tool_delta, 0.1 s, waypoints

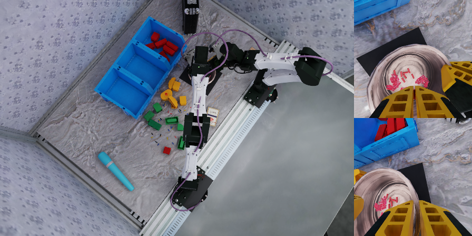R 170 1225 529, -64 72 27, 63 30 71, 6. L 115 1199 477, 8 92 39, 83 -28 48, 2. Camera 1290, 1 98 20, 100 -1 0

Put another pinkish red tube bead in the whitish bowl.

R499499500500500500495 L493494512501497502498
